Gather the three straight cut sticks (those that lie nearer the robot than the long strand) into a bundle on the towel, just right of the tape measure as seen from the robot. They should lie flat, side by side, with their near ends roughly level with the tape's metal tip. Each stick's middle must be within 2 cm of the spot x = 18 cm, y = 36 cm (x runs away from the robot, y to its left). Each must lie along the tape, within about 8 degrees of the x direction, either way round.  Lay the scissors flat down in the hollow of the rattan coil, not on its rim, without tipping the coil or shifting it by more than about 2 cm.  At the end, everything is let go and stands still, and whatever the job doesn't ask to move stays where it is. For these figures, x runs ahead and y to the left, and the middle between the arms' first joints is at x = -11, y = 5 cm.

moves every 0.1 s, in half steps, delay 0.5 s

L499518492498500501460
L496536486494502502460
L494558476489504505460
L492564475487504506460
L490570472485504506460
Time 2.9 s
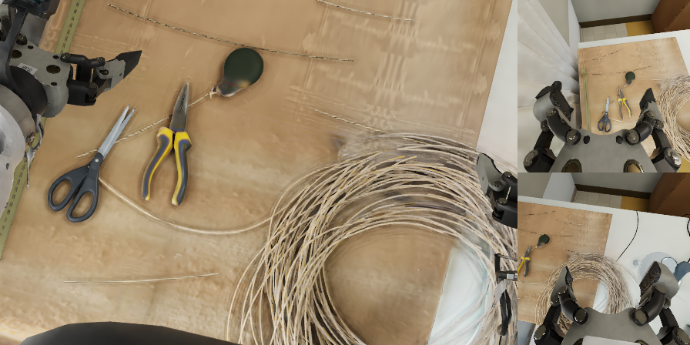C577 R572711302507560580600500491121e555706181 L458707335531557576593498463115e417702217

L493570473485504506467
L494570472485504506483
L493568473485504506493
L492568471485504506500
L492568471487504506500
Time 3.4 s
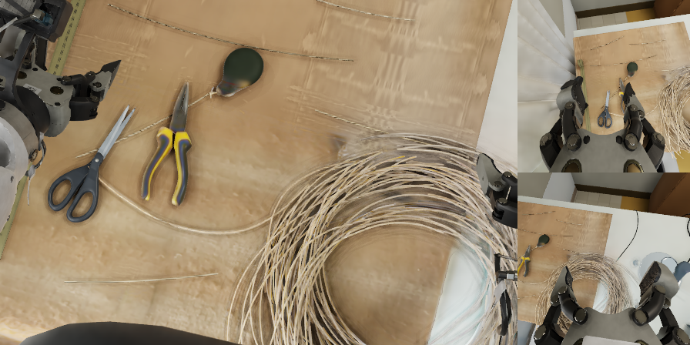C577 R572711302507560580600500491121e555706181 L456721330531566569592498461044e416701213

L492568471488504507500
L490568472486504508500
L493560475485504506500
L493554479485504506500
L495542483486504508500
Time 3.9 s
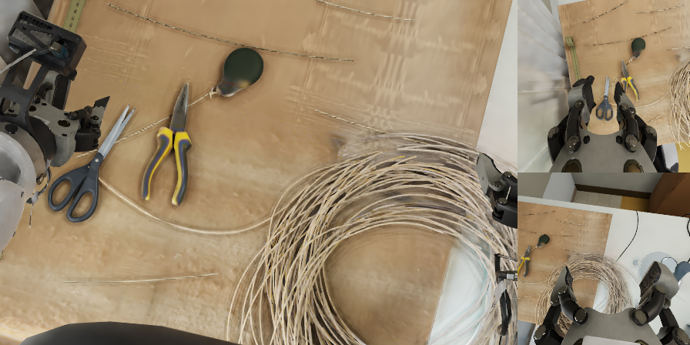C577 R572711302507560580600500491121e555706181 L454737323529575560591498458032e414700210

L496532486486504508500
L499522492488504507500
L498516494488504507500
L498514496488504507500
L501512497487504506500
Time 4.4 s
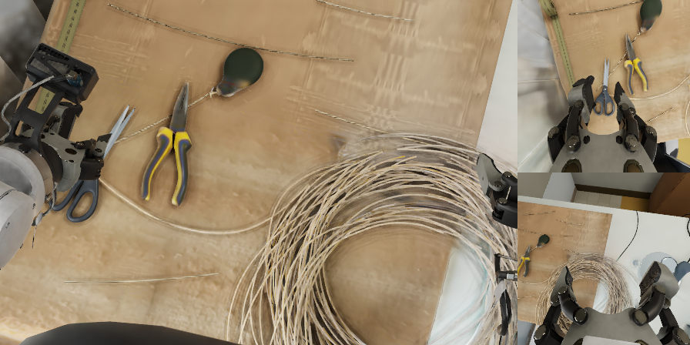C577 R572711302507560580600500491121e555706181 L453750318526583550590498456032e413700210

L500512496487504506500
L498512496488504507500
L499508498493504505500
L500508500493504505500
L498512496490504507500
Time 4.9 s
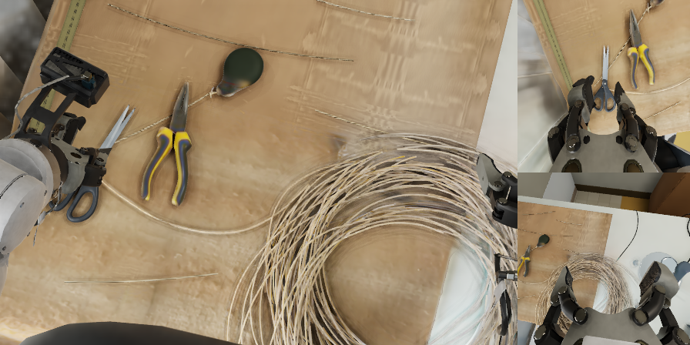C577 R572711302507560580600500491121e555706181 L452755315522590538588498453032e414701216

L501506497493502503500e485496520
L499506498496502502500e480496513
L497512497
L499510498498502501500
L499504498
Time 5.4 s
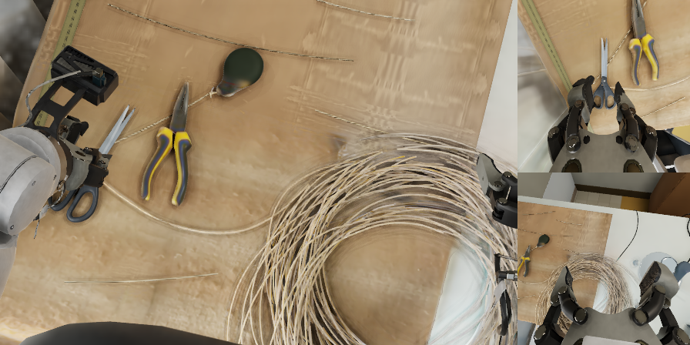C577 R572711302507560580600500491121e555706181 L451758314518594530587499451032e414701220

hold
hold
hold
L499506503
L501514506
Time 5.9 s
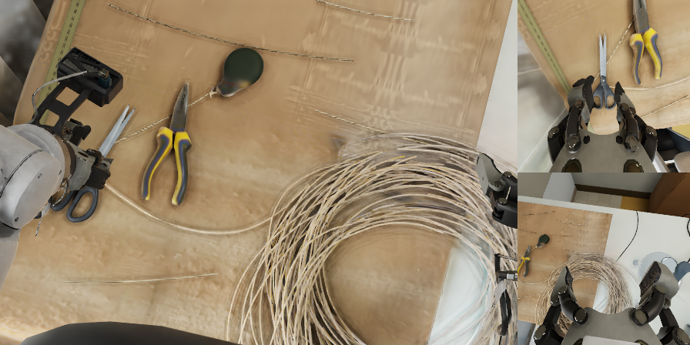C577 R572711302507560580600500491121e555706181 L451759314518594528586498450032e412701222

L501516506
L502514504
L502514504
L502514504e489498509
L501514502e489496509
L499514503
L501514502
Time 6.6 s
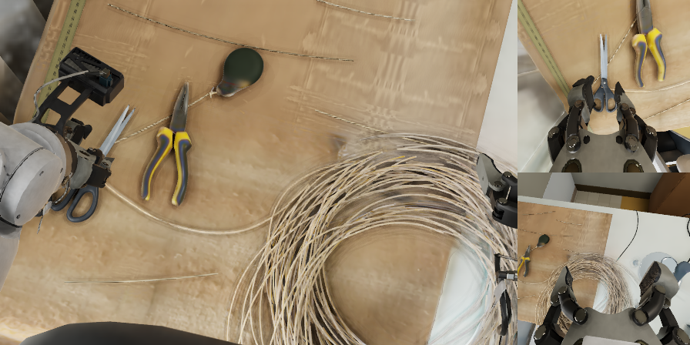C577 R572711302507560580600500491121e555706181 L451762315518594528586498450032e412701223

L501514502
L500514500
L500514500
L502508499
hold
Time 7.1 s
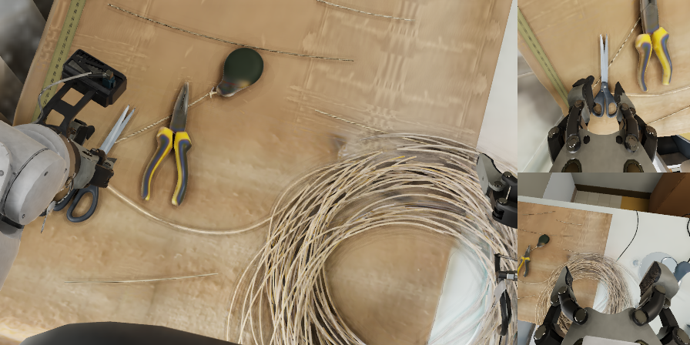C577 R572711302507560580600500491121e555706181 L452765315518594528586498450032e411700224

hold
hold
L502502499500500500494
L502502499498500501494
L502502499498500501489
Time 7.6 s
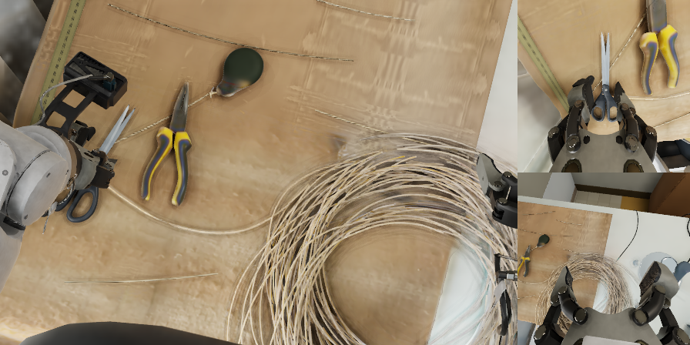C577 R572711302507560580600500491121e555706181 L451767315518594528586498450032e411700224

L502500499500500500489
L500500500500500500489
L497500499500500500489
L497500499500498500491
L498500501500498500492
L498500501500500500495
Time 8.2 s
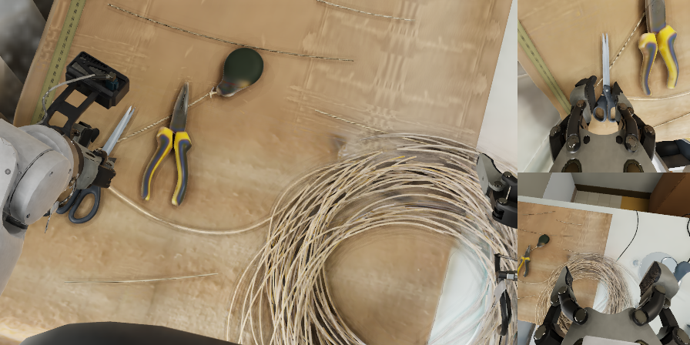C577 R572711302507560580600500491121e555706181 L452767315518594527586498449019e411700225

L498500501500500500495
L498484501500500500504
L498468501
L502442504
L502430504502500499504
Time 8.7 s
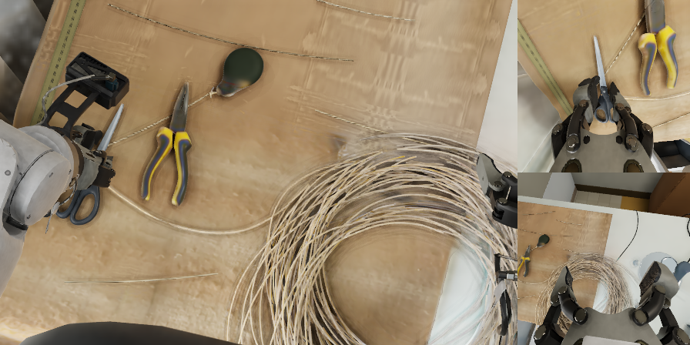C577 R572711302507560580600500491121e555706181 L452767315518594528586498450015e411700225

L501452506
L501480506503500501504e488496507
L501496502501500502504e489496505
L503496501
L503498501502500499504
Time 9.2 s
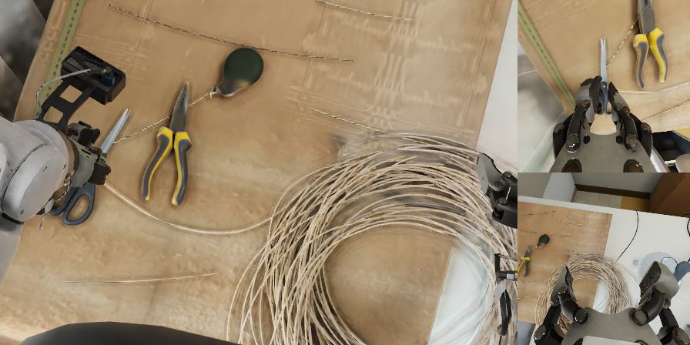C577 R572711302507560580600500491121e555706181 L452757315518595527586498450007e410700225

hold
L500498500500500500504
hold
hold
hold
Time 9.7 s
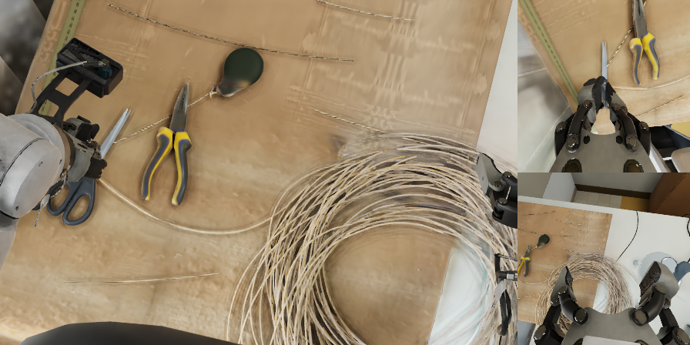C577 R572711302507560580600500491121e555706181 L452756315517595528587499450000e409700225

hold
L500514500500500500532
L499526498500500500532
L495530493498500501524
L497526493498498501506
L498520494
L499518494e486496502
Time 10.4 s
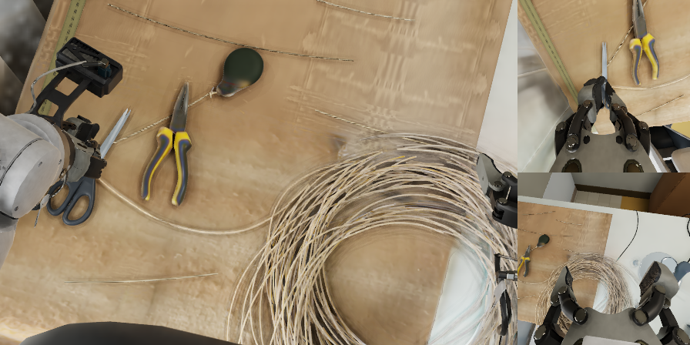C577 R572711302507560580600500491121e555706181 L452756316517594528587499450008e409700225

L498516496e483494505
L497516497
L499516498
L499516498500498500500
L497516497
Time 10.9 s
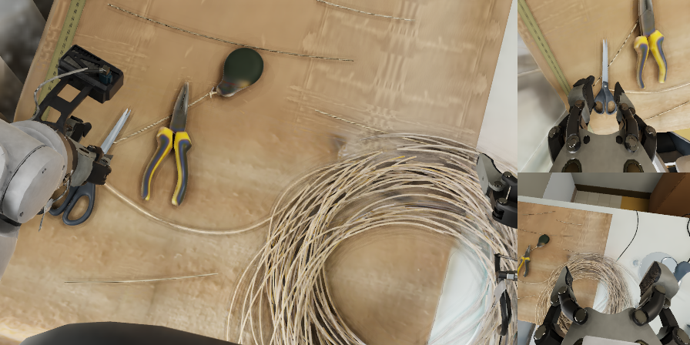C577 R572711302507560580600500491121e555706181 L452762315517594528587499451031e409700225

L500516496
L500516496
L501516497e493498505
L499512498e492498506
L497506499
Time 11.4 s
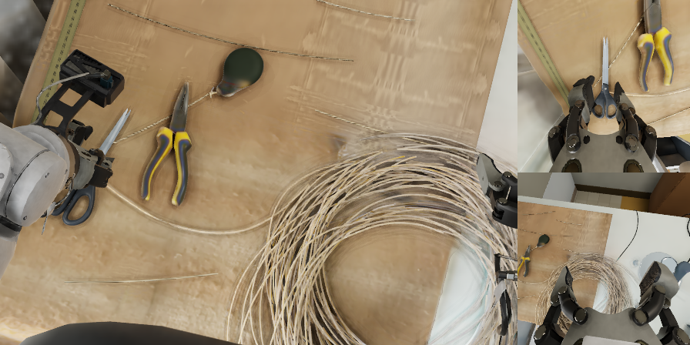C577 R572711302507560580600500491121e555706181 L451765315517594529587499452031e407699225

hold
hold
hold
hold
hold
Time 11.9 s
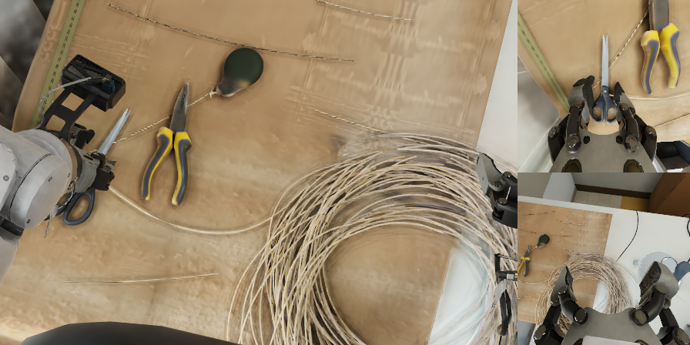C577 R572711302507560580600500491121e555706181 L451767315517594528587499452031e406699225

hold
L499502498500500500494
L499500498500500500494
L501500497498500501489
L501500497498500501489
L502500499500500500489
L501498502502500499490
L501498502502500499491
L501498502500500500494
L499498503500500500494
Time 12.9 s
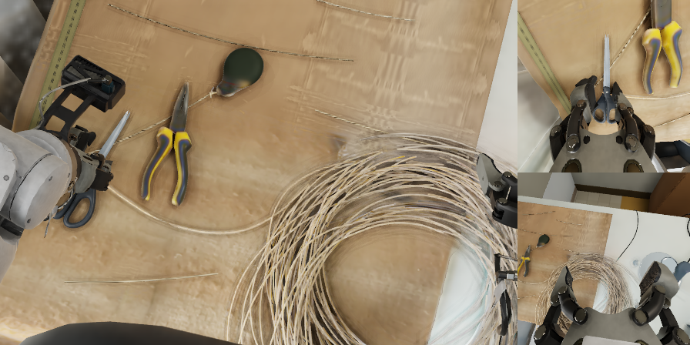C577 R572711302507560580600500491121e555706181 L451768314516595528587499452018e406699225

L501498502500500500504
hold
hold
hold
L500482500500500500490
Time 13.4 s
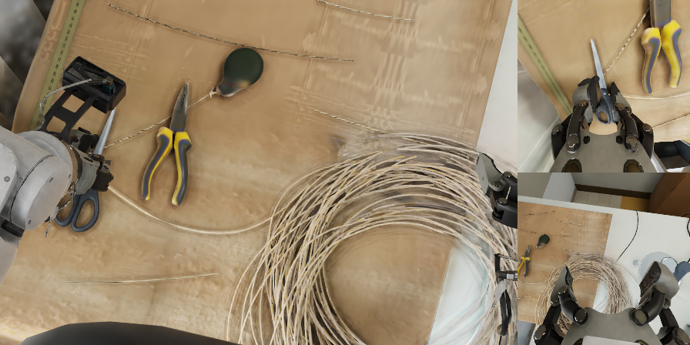C577 R572711302507560580600500491121e555706181 L451768314517595528587499452017e406699225

L500466500
L499442503
L496430502
L497452503
L500482504e487494506
Le489496505
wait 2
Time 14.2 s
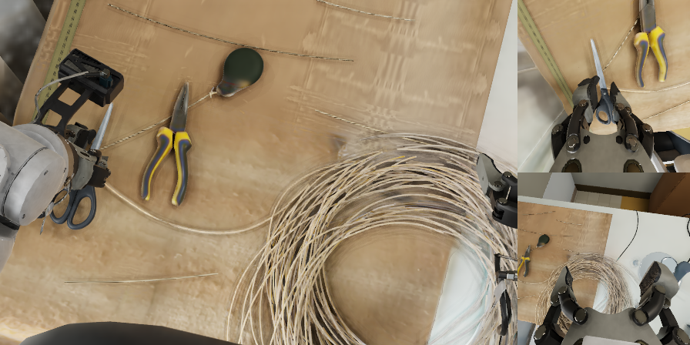C577 R572711302507560580600500491121e555706181 L451758314516595527587499452017e405699226

hold
L517500495500504500490
L537500491500510500490
L556498485500518500490
L566496482500522500490
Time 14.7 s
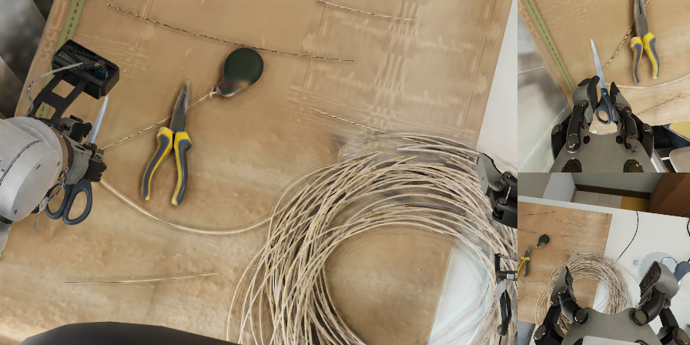C577 R572711302507560580600500491121e555706181 L451756314517595528588499452017e404698227

L570496481499524498490e500498526
L573496482499526498490e498496531
L566498482501526502490
L567498480501526502490
L569498477500526500490
L569498479500524500490
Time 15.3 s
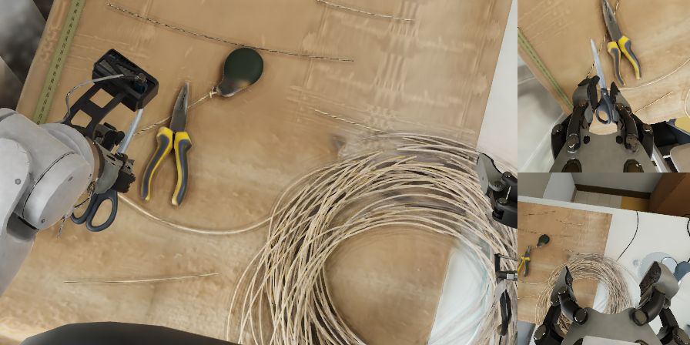C577 R572711302507560580600500491121e555706181 L464755310521595525579498439016e407699230

L569498477500524500490e514496533
L569498477500526500490e513494536
L564498477500526500490
L568498475500524500490
L569498473500524500490
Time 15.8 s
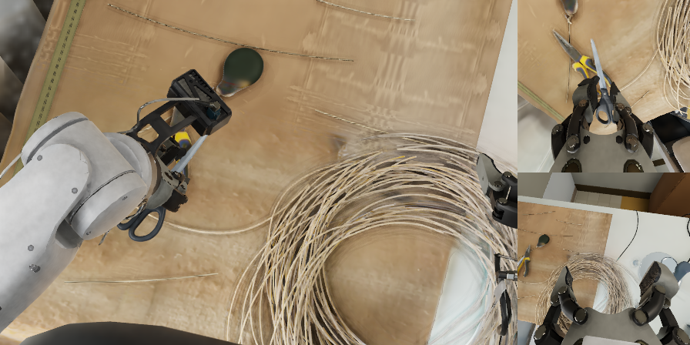C577 R572711302507560580600500491121e555706181 L481755305526595520564499423016e410699236

L567500473500526500490e528494534
L567500473500526500490e527492537
L565498474500526500490
L568498471500526500490
L568498471500524500490
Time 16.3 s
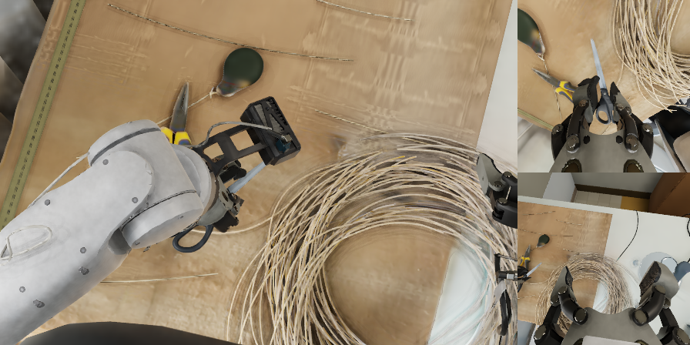C577 R572711302507560580600500491121e555706181 L499754298530595513543499410016e417698243

L567498469500524500490
L565498470500526500490e538486532
L565498470500526500490e538482534
L563498473502526499490
L566498472500524500490
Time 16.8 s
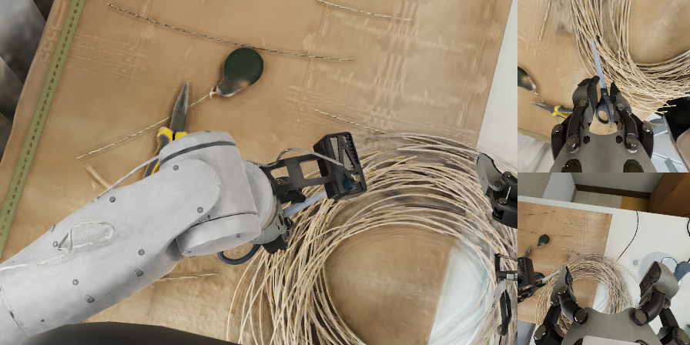C577 R572711302507560580600500491121e555706181 L514754292532595506524499403016e425697249

L565500470500524500490
L567498469500526500490
L565500468500526500490e555474522
L565498470500524500490e557472521
L561500474503524501490
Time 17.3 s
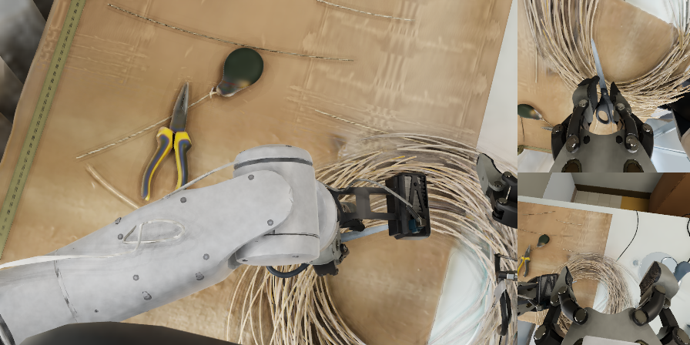C577 R572711302507560580600500491121e555706181 L529754284532595499502499400016e436693255

L551512478500522500490
L539526483500518500490
L517534493501508502490
L505530496
L499524498
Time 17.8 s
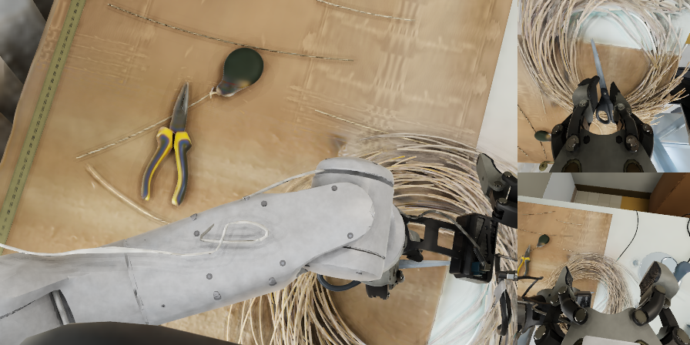C577 R572711302507560580600500491121e555706181 L545754277532594492480499402016e449689258

L499518498
L501516497e506492508
L501516497e504490509
L497514503
L497516503
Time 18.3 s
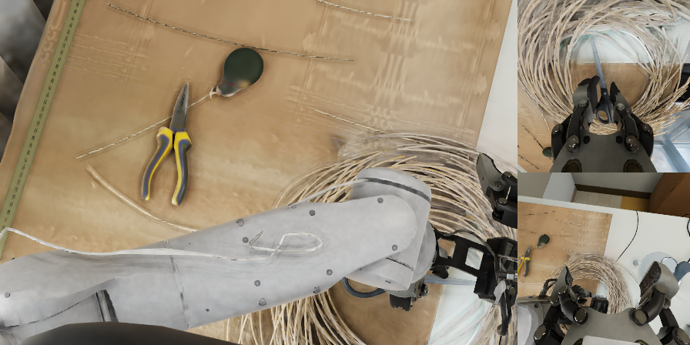C577 R572711302507560580600500491121e555706181 L550761275531594490473499404016e456685258

L500516500
L500514500
L502508499
L500508500
L501510497
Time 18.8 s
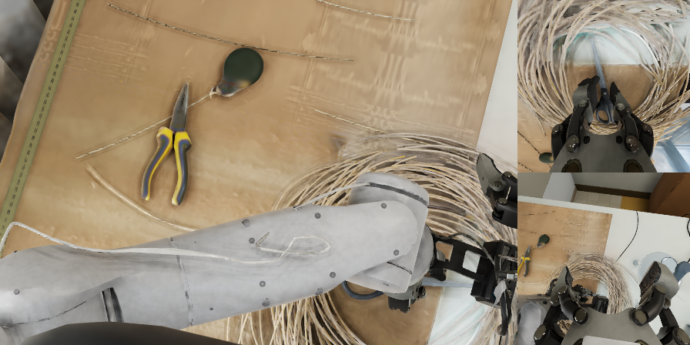C577 R572711302507560580600500491121e555706181 L550765274531594490473499404016e457684259

L499510498
L501504497
hold
hold
hold
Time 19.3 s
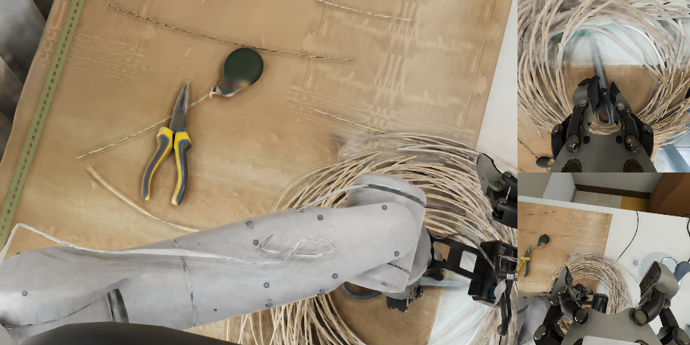C577 R572711302507560580600500491121e555706181 L550767275531594490473499404016e458684259

hold
L500502500500502500514
L500502500500502500508
L498500501501500502506
hold
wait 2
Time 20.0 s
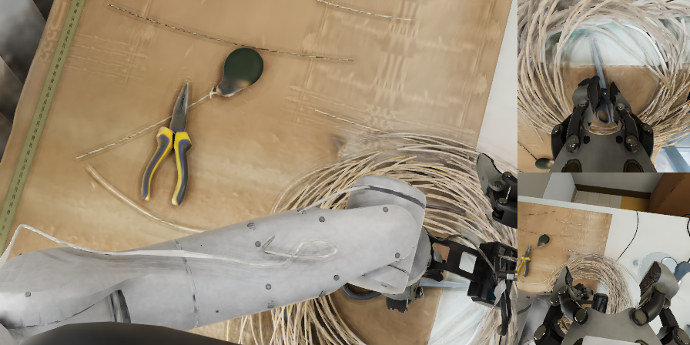C577 R572711302507560580600500491121e555706181 L550768274531594489472499404021e458684259

L502480499
L500462500
L498442505501496497500
L492434508502492499500
L471452514502490499500
L452474525502490499500
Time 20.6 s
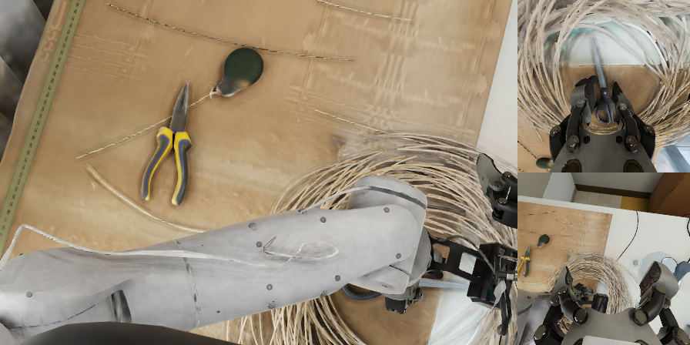C577 R572711302507560580600500491121e555706181 L550765274530595490471499404025e457684259

L432498534503488503500
L434502533503490501500
L433504531503490501500
L430504534503488503500
L431504532503488501500e436500514
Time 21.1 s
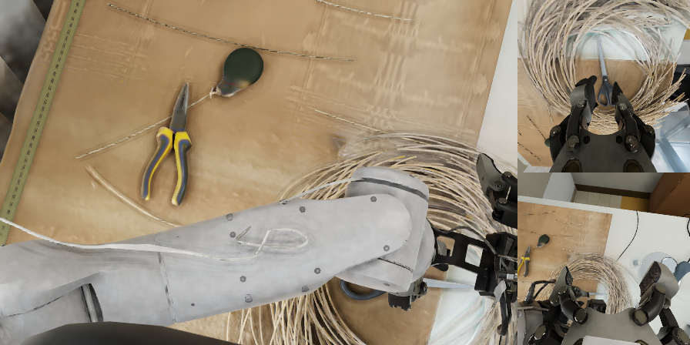C577 R572711302507560580600500491121e555706181 L545754277531595493477500403025e450686261

L431504532503488501500e436496514
L430504534503490503500
L433502531503490503500
L431504532503488503500
L431504532503488503500
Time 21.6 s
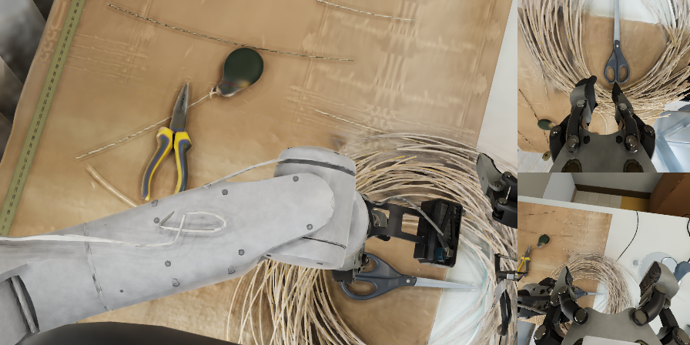C577 R572711302507560580600500491121e555706181 L530754285531595499487503401025e435689262

L432504534503488501500
L432504534503490501500
L431506532503488503500e447486503
L433506531503488503500e449484502
L431508532503490503500
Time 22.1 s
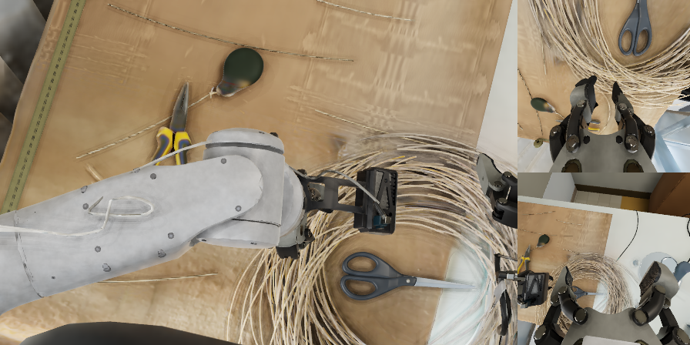C577 R572711302507560580600500491121e555706181 L512755294529595505497506400025e419688264

L432510534503490503500
L431512532502488504500
L431512532502488504500
L431512532503488501500
L431510532503488501500
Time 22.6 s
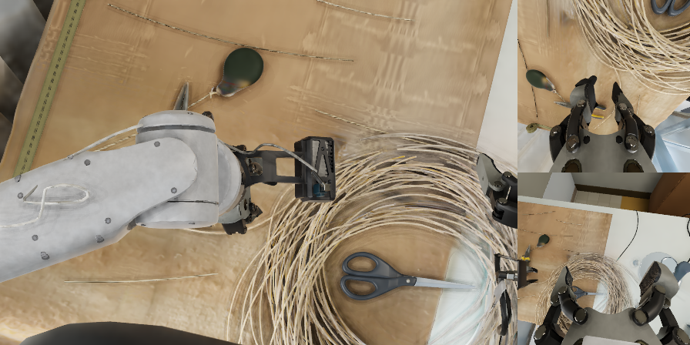C577 R572711302507560580600500491121e555706181 L496756302528596511506509401025e407685263

L431512532502488504500
L431510532502488504500
L436512529503488503500
L441512525503488503500
L464508513502492504500
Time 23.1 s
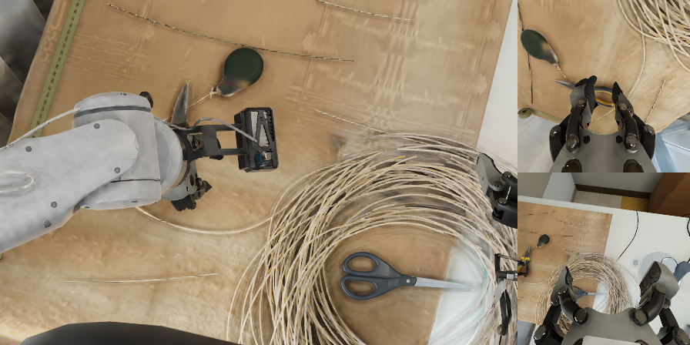C577 R572711302507560580600500491121e555706181 L481759309525596515514511402025e398682261

L471504513502492504500
L471504514502490504500
L471504513502488504500
L476504510502488504500
L481504506503490503500
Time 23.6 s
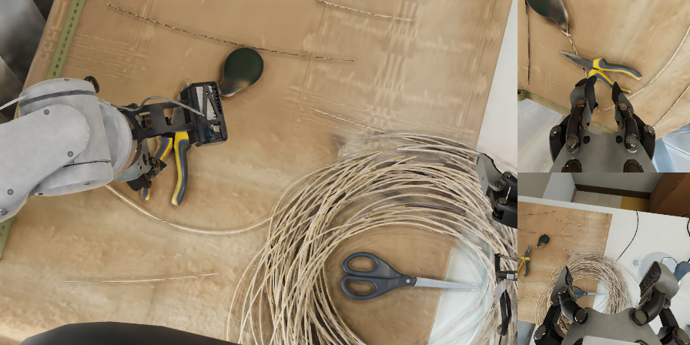C577 R572711302507560580600500491121e555706181 L468761316522596519523514404025e392680259

L482504508503490503500e499508487
L483504505502490504500e502510488
L485504504502488504500
L490502502501492502500
L490502502501494502500
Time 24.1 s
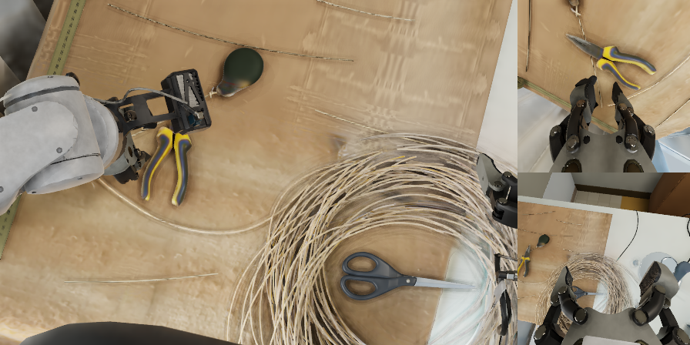C577 R572711302507560580600500491121e555706181 L463761318518596523532517407025e391680258

L487502506501492502500
L491502504501494502500
L489502505501494502500
L487504506
L488504503
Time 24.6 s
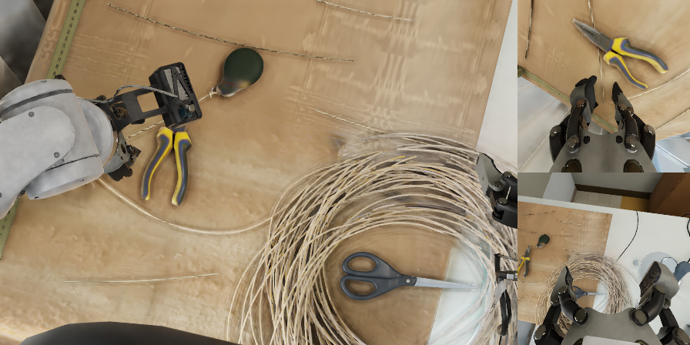C577 R572711302507560580600500491121e555706181 L461762319515596525538518409025e391681257

L492502501
L494500501
L494500501
L494500501
L496500500
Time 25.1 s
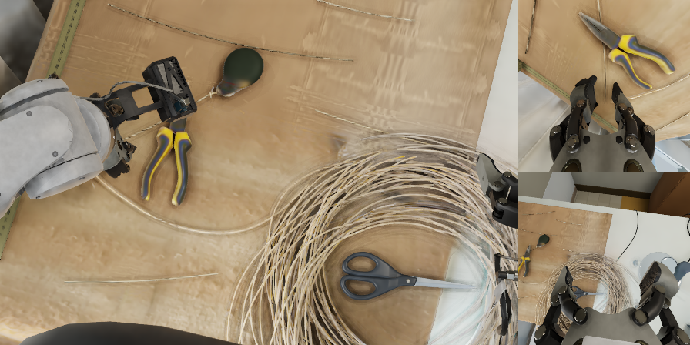C577 R572711302507560580600500491121e555706181 L459762320513596526541519411025e391681256

hold
hold
hold
hold
hold
L498506501500500500490
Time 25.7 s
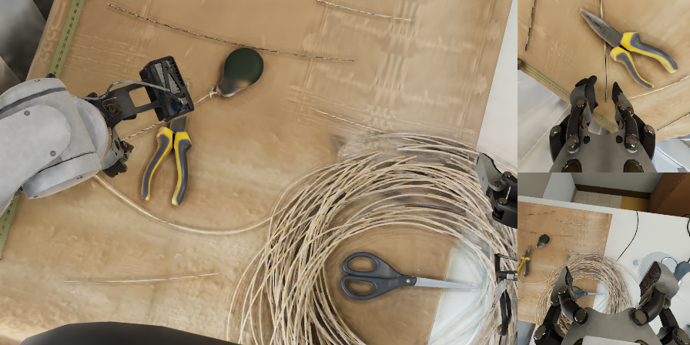C577 R572711302507560580600500491121e555706181 L458762321513596527541519411023e390681256

L498512501500498500490
L498516501501498502493
L501516497
L503516497
L501516497
L502516499
L501516497
L501516497
L501516497
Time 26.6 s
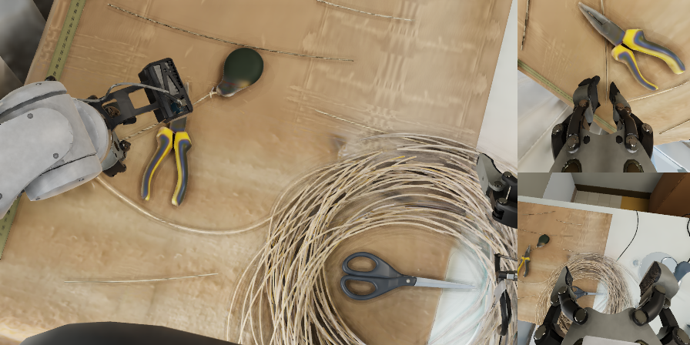C577 R572711302507560580600500491121e555706181 L458765321512596527542520411015e391681256

L502510499
L503508497
L500508496
L500506496
L500506496
